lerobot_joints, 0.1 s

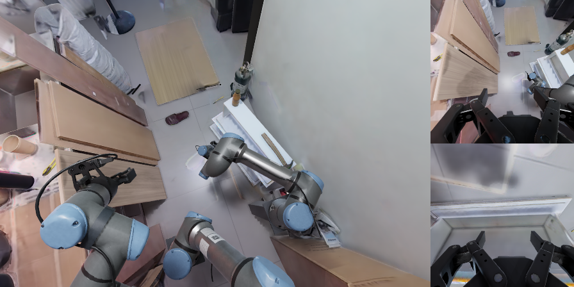R joints -51 -188 -71 -28 62 -60, 570 -140 235, 11 -53 -84, 98 21 -1, 87. L joints -45 -54 -110 -84 71 41, 376 335 1185, 48 2 -88, 0 -100 -2, 87. Camera 188 39 1847, 26 -9 -96, -33 -94 0
{"right_j1.pos": -50.7, "right_j2.pos": -187.7, "right_j3.pos": -71.4, "right_j4.pos": -27.6, "right_j5.pos": 61.5, "right_j6.pos": -59.7, "right_grip.pos": 100, "left_j1.pos": -45.3, "left_j2.pos": -54.1, "left_j3.pos": -110.0, "left_j4.pos": -84.0, "left_j5.pos": 71.2, "left_j6.pos": 40.8, "left_grip.pos": 100}

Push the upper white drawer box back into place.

{"right_j1.pos": -53.2, "right_j2.pos": -182.4, "right_j3.pos": -74.5, "right_j4.pos": -29.0, "right_j5.pos": 58.9, "right_j6.pos": -62.3, "right_grip.pos": 100, "left_j1.pos": -45.3, "left_j2.pos": -54.1, "left_j3.pos": -110.0, "left_j4.pos": -84.0, "left_j5.pos": 71.2, "left_j6.pos": 40.8, "left_grip.pos": 100}
